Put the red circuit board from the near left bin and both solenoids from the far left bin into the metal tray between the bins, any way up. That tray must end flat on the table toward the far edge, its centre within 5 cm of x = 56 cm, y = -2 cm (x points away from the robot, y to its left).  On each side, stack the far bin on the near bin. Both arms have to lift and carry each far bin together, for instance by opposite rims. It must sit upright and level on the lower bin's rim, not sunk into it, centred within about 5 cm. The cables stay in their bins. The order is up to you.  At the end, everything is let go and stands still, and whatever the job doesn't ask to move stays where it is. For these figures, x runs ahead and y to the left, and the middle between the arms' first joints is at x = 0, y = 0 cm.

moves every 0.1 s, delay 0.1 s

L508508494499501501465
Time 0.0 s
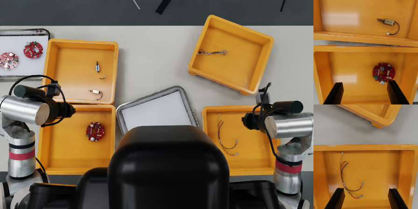C581 R595710271503599515600497499066e594670201 L403711279504599510599495510065e394670212

L516516488497503501465
L528527480495505501477
L534533476494505502495e497497492
L532538477494504502500e494494494
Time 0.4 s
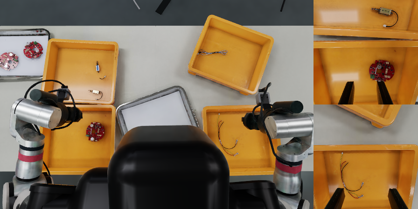C581 R595710271503599515600497499066e594670201 L408717275502600507600498507031e396672210

L523540481495504502500
L515537487497502501500
L511533491e501500496
L504519495e496497499
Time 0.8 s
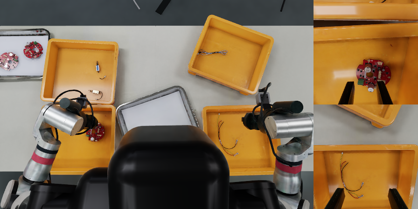C581 R595710271503599515600497499066e594670201 L420734268500600501600500503031e396672208

L499507497
hold
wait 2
L500507499
L500514499
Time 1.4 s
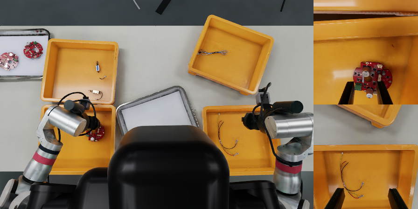C581 R595710271503599515600497499066e594670201 L420737268500600500600500503031e396671208

L501515498
L501513499
L501512499e498499501
L501512499e498498502
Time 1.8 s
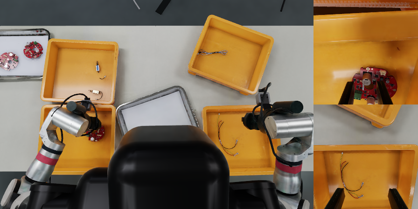C581 R595710271503599515600497499066e594670201 L420743267500600500600500503031e396672207

L500506500500500500470
L501502501500500500470
L500500502501500500483
L500500501501500500485
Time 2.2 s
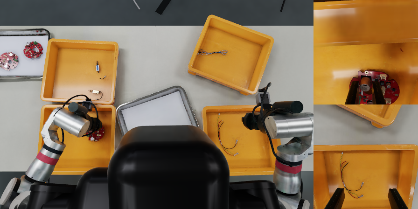C581 R595710271503599515600497499066e594670201 L420745267500600500600500502016e396672208

L500500501500500500485
L500500501500500500485
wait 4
L500489500
L500478500
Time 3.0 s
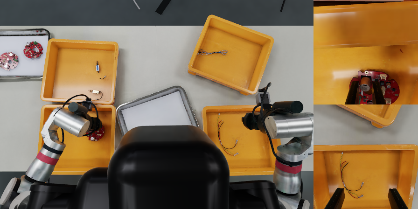C581 R595710271503599515600497499066e594670201 L420744267500600500600500502016e396671208

L500460501
L500448500
L516451499501495500490e487488515
L533461497501490500490e496496523
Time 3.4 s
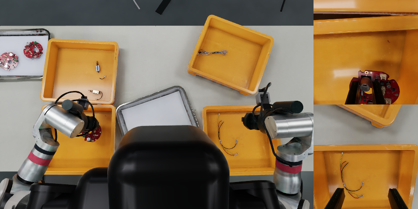C581 R595710271503599515600497499066e594670201 L422729267500600500600500505016e393669210

L551480493500488500490
L561495493501485499490
L567502491500484499490e519509539
L564502491500485500490e516501550
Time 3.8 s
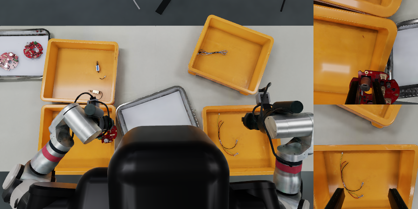C581 R595710271503599515600497499066e594670201 L442722264500600500596500528016e398673220

L560509493501485500490
L560516493501484500490
L550531491499483500490e537515513
L540541494500484500490
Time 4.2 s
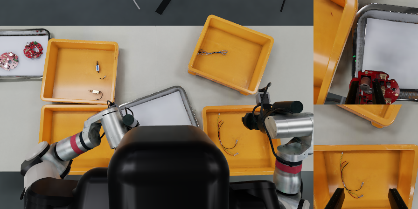C581 R595710271503599515600497499066e594670201 L466728261500600501586500551016e409677232

L524537495500488500490
L516528495499492500490
L506521497499496500490e503500503
L503516497e499498506
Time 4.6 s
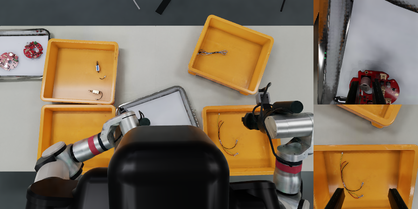C581 R595710271503599515600497499066e594670201 L476741260500600501577499564016e418681232

L499507500500500501515
L499502500500500501515
L500499501500500500513
hold
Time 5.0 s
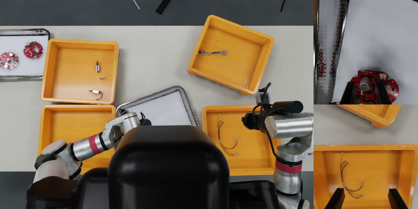C581 R595710271503599515600497499066e594670201 L476744260500600501576500565028e417680233

hold
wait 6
L499484501
L498468501500498500500
L489455513500490500500
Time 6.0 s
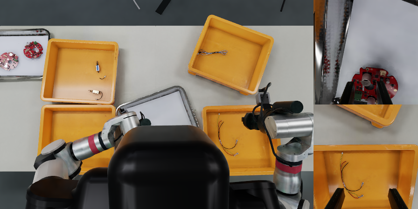C581 R595710271503599515600497499066e594670201 L475740259500600500576500565030e416679235

L479450522498484501500e484480530
L466467536499483501500e472473531
L457485546500485502500
L451497547499483502500
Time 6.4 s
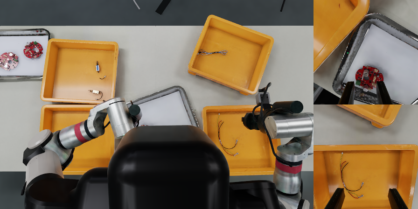C581 R595710271503599515600497499066e594670201 L465725269499600497562503579030e410672243

L452500547499484501500
L452502545499484501500e476473514
L452501545499483501500e479471517
L450500547499483502500
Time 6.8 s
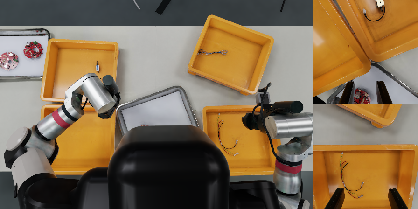C581 R595710271503599515600497499066e594670201 L448725285499600495545505589030e401665246

L452501546498484502500
L459512540498486501500
L465522535499488501500
L479531520499494501500e511501510
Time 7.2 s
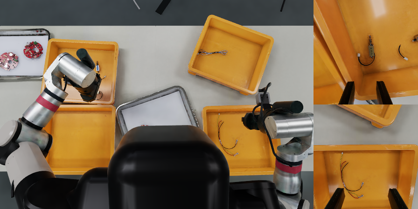C581 R595710271503599515600497499066e594670201 L427728304498600492523508597030e399658252

L490535510e512505506
L498523502
L499508500
hold
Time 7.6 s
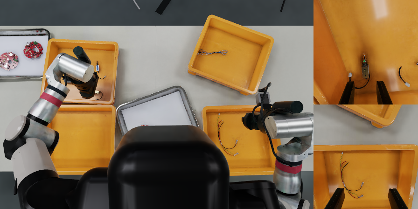C581 R595710271503599515600497499066e594670201 L422738308498600491519509598030e403659255

hold
hold
L501509498
L502516497
L501517496
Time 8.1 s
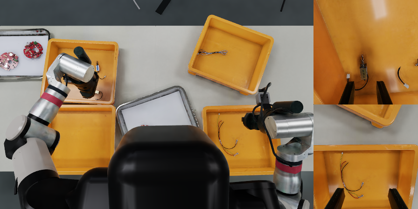C581 R595710271503599515600497499066e594670201 L423740308498600492519508598030e404660255

L499514496
L499513497
L500514497
L500509498500499500470
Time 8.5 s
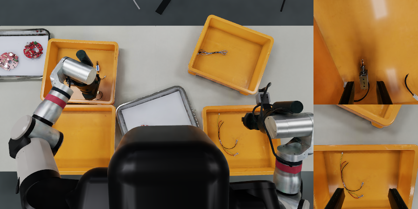C581 R595710271503599515600497499066e594670201 L423745308498600492519509598030e406661255

L500503498500499500470
L499500499500500500483
L499500499500500500488
L499500499500500500489
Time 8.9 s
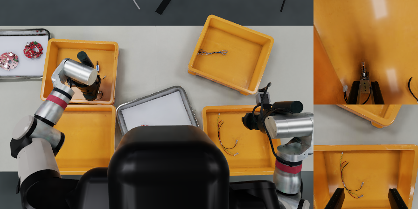C581 R595710271503599515600497499066e594670201 L423747307498600492519508598013e406662254

L500500499500500500489
hold
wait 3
L499489500
L499478500
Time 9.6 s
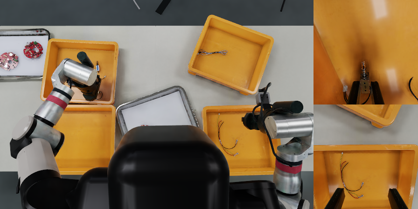C581 R595710271503599515600497499066e594670201 L423746307498600492519509598013e406662254

L500459501
L501447500
L516452493501505499490
L532463484501510499490
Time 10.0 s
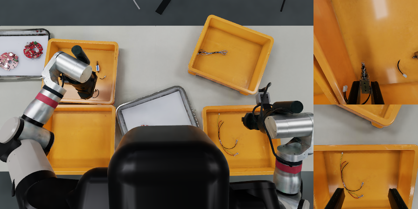C581 R595710271503599515600497499066e594670201 L424730306498600491520509598013e400658254

L548483473500514499490
L553498469500516500490
L558505466499518500490
L557504466499518500490e519505511
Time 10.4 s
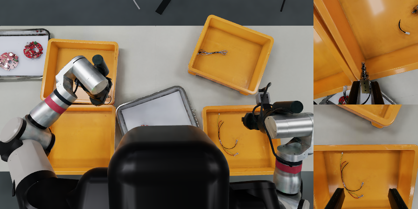C581 R595710271503599515600497499066e594670201 L442724296497600492538508592013e402659254

L556509468500517500490e522504513
L554514470501518500490
L547530475500518499490
L539542479500518499490
